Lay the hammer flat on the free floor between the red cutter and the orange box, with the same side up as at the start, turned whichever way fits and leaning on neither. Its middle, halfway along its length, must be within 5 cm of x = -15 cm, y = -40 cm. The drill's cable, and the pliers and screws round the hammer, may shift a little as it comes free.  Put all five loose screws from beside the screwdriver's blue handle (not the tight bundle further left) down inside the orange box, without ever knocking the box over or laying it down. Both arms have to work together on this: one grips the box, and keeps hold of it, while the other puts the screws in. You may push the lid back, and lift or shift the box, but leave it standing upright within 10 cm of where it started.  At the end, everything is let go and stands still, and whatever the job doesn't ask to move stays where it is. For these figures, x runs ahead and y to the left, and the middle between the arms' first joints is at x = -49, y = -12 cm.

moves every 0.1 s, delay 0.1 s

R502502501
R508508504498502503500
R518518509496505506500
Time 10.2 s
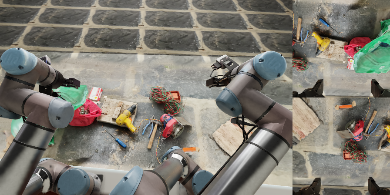C555 R586639368502587549400502501088 L413646370499590543400498500087

R529531515493508510500
R541545520491512514500
R552560523488515517500
R561576525485518521500
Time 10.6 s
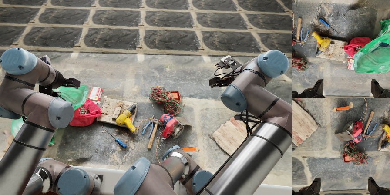C555 R594647372498590544401494508088 L413646370499590543400498500087

R568592524482521524500
R572608520480524527500
R555588514484519521500
R555599509482520522500
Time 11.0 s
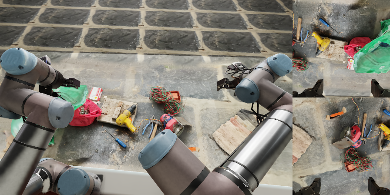C555 R610668379486594531407477528088 L413646370499590543400498500087

R553611503480522524500
R553630497477525528500
R541607495481521523500
R536618489479522524500
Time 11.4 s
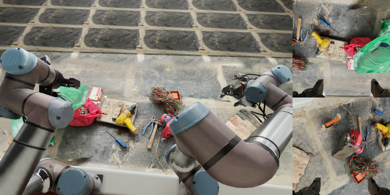C555 R622695380472594519419466549088 L413646370499590543400498500087

R529628481477523526500
R521603483481519520500
R515616476478521523500
R506624469476522525500
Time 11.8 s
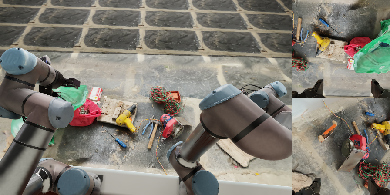C555 R629722377457590509436463567088 L413646370499590543400498500087

R503600473481517520500
R494610466478519522500
R485614460477519523500
R474622454474521526500
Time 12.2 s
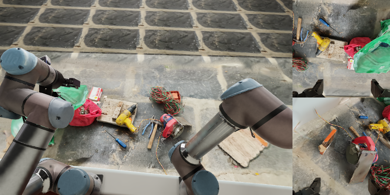C555 R629749369442581501455467583088 L413646370499590543400498500087

R476596462479516520500
R468595459479516521500
R461590458479515521500
R454589456478515522500
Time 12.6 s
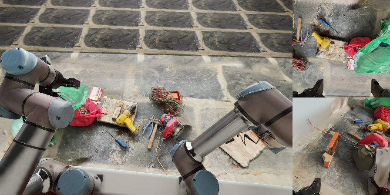C555 R623774359428569496473477594088 L413646370499590543400498500087

R449585456478515521500
R448575459479513520500
R451562464482511517500
R458548471485509514500
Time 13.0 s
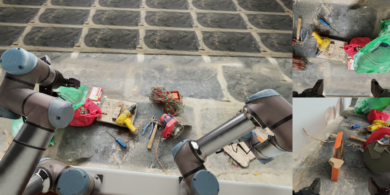C555 R611793349417555494488492599088 L413646370499590543400498500087

R468534478489506510500
R479521486493504507500
R488512492496502504500
R494507496
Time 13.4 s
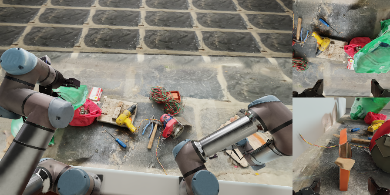C555 R604801344412547494493499600088 L413646370499590543400498500087

R498504498
R500502499
hold
hold
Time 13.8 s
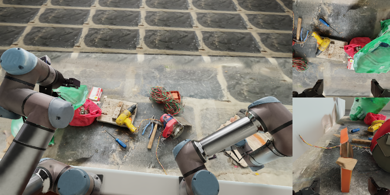C555 R604802344412547494493500600088 L413646370499590543400498500087

hold
hold
R495503502500499500500 L500500500500500500460
R490506505500498500500 L500500500500500500460
R490506505 L500500500500500500460
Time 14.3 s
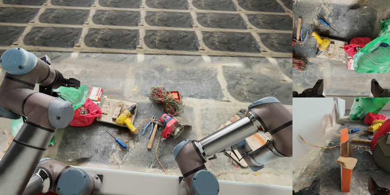C555 R603802343412547494493500600088 L413646370499590543400498500087

R487508505500497500472
R484509505500498500472 L500500500500500500460
R487507504500498500472 L500500500500500500460
R484508502 L500500500500500500465
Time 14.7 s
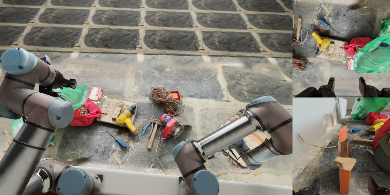C555 R600804345412547492491500600079 L413646370499590543400498500047

R482508501500499500482 L500500500500500500467
R485507500 L500500500500500500469
R484508500 L500500500500500500480
R484508499 L500500500500500500494
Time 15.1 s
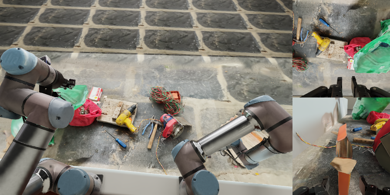C555 R597806345412547491490501600060 L413646370499590543400498500013

R485507500
R485507499
R485507499
R485507499
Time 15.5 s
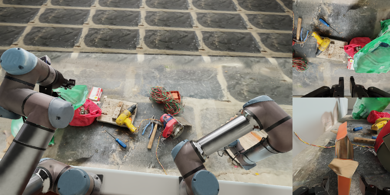C555 R594808344412547491490501600060 L413646370499590543400498500014

R487505500
R491504500
R494502500
R496501500501500500460
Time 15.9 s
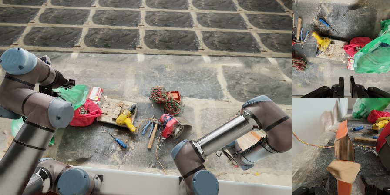C555 R591809344412547491490501600060 L413646370499590543400498500014

R497500500501500500460
R498500501501500500460
hold
R499500501500500500460
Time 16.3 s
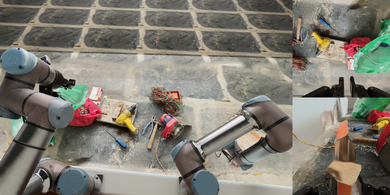C555 R591809344412547491490500600035 L413646370499590543400498500014

R500500500500500500465
R500500500500500500473
R500500500500500500473
R500500500500500500473
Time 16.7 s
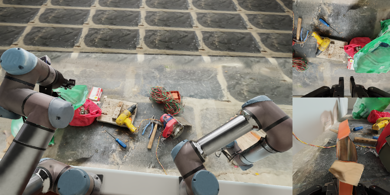C555 R590809344412547491490500600027 L413646370499590543400498500014

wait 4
R500497500
R500494500
R500492500
R501490500
R501490500
R501491500
R501491500
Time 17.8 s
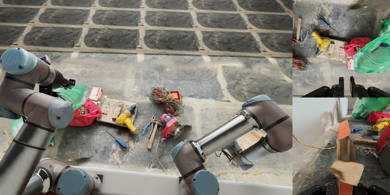C555 R590807344412547491490500600027 L413646370499590543400498500014

R501492500
R501492500
R501493500
R501494500
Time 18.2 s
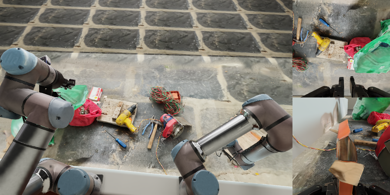C555 R590805344412547491490500600027 L413646370499590543400498500014

R501495500
R501495500
R501495500
R501495500
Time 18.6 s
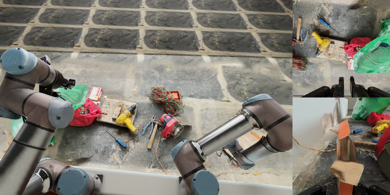C555 R590804344412547491490500600027 L413646370499590543400498500014

R501495500
R501495500
R501495500
R501495500
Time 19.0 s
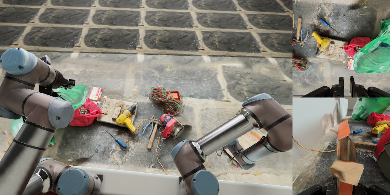C555 R590803344412547491490500600027 L413646370499590543400498500014

R501495500
R501495500
R501496500
R501497500
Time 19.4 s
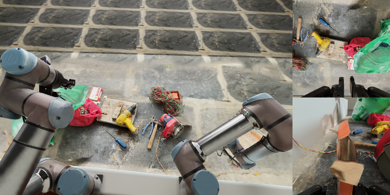C555 R590802344412547491490500600027 L413646370499590543400498500014

R501498500
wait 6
R485501502
R449503504499497500490
R401502503498494499490
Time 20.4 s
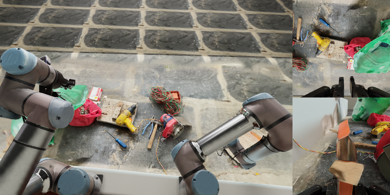C555 R589802344412547491490500599027 L413646370499590543400498500014

R356498494498491499490
R374497492498492500490
R361489477498491500490
R399490479499493500490
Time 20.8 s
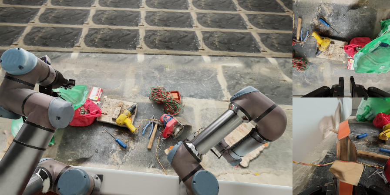C555 R559802343413547485483501599027 L413646370499590543400498500014

R398485470499493501490
R416485470499494501490
R438488476499496501490
R460492483
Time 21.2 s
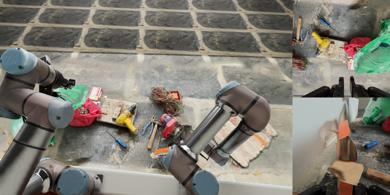C555 R536798336414547479478502597027 L413646370499590543400498500014

R478495490
R488498495
R494499498
R497500499
